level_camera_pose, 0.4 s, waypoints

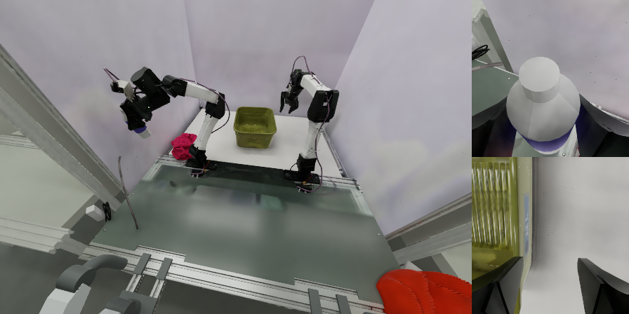R 342 460 951, -11 86 49, 99 15 -5, 54. L -433 323 547, -92 38 -14, -18 -8 98, 51. Camera 687, 0 69 73, 100 -1 0
R585615488489586549599515495054 L392581387408538486482492598051

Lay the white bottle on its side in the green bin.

R585615488489586549599515495055 L404595423424560524524491597011
